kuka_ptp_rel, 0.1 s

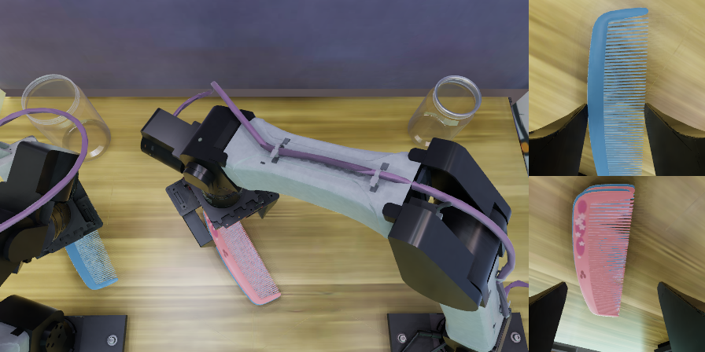R joints 61 121 95 -61 0 28, 173 36 56, 2 6 -100, 54 -84 -4, 86. L joints -18 53 29 -45 -22 -43, 173 295 57, 43 25 -87, 49 -87 -1, 53. Camera 2 -1 717, 36 -1 -93, -1 -100 1

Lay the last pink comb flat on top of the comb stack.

R: PTP_REL {A1 -4.31, A2 -4.88, A3 -7.12, A4 7.68, A5 -2.48, A6 -11.30}
R: GRIP(86.8)
L: PTP_REL {A1 -7.81, A2 1.74, A3 1.75, A4 -2.82, A5 -2.23, A6 -8.48}
L: GRIP(42.9)
